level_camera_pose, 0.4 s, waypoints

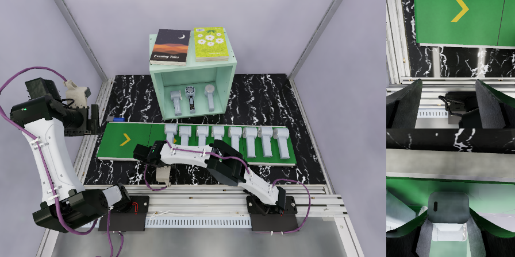R -125 810 367, 6 90 44, -100 5 4, 37. L -378 578 328, 0 87 49, 100 0 -1, 63. Camera 853, -1 86 51, 100 1 0
R469702342506590544400505504037 L405644332500587549600500499063

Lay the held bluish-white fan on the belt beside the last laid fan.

R469703341503589545400502504059 L405644332500588548600500499064
